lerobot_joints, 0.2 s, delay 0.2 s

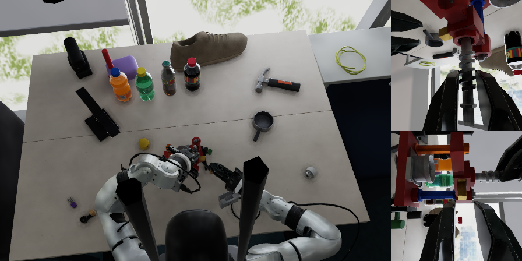R joints -28 -72 52 -26 -29 -1 -20, 289 -58 152, 65 76 0, 1 0 100, 17. L joints -82 42 -38 -9 46 -65 -70, 315 -2 206, 59 -43 -69, 61 80 3, 15. Camera -27 12 1047, 44 -3 -90, -8 -100 -1
{"right_j1.pos": -27.7, "right_j2.pos": -71.6, "right_j3.pos": 52.3, "right_j4.pos": -26.3, "right_j5.pos": -29.0, "right_j6.pos": -0.5, "right_j7.pos": -20.4, "right_grip.pos": 21, "left_j1.pos": -82.5, "left_j2.pos": 41.8, "left_j3.pos": -37.8, "left_j4.pos": -9.1, "left_j5.pos": 45.7, "left_j6.pos": -64.8, "left_j7.pos": -69.7, "left_grip.pos": 18}

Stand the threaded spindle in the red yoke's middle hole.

{"right_j1.pos": -27.7, "right_j2.pos": -71.6, "right_j3.pos": 52.3, "right_j4.pos": -26.3, "right_j5.pos": -29.0, "right_j6.pos": -0.5, "right_j7.pos": -20.4, "right_grip.pos": 20, "left_j1.pos": -80.7, "left_j2.pos": 41.5, "left_j3.pos": -37.5, "left_j4.pos": -9.9, "left_j5.pos": 47.6, "left_j6.pos": -64.6, "left_j7.pos": -68.9, "left_grip.pos": 0}
